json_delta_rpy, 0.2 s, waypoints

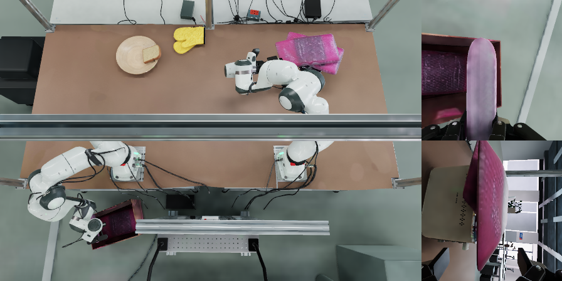R 524 -427 983, 25 -95 -18, 6 -18 98, 89. L -447 786 513, -12 39 -91, -29 87 40, 31. Camera -307 -9 2358, 25 0 -97, 0 -100 0

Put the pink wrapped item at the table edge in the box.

{"right": {"position": {"x": 13.9, "y": -25.8, "z": -7.8}, "rotation": {"roll": -6.4, "pitch": -2.4, "yaw": -0.8}, "grip": 0.97}, "left": {"position": {"x": -14.4, "y": 6.5, "z": -68.9}, "rotation": {"roll": 1.5, "pitch": 1.3, "yaw": -0.5}, "grip": 0.00}}
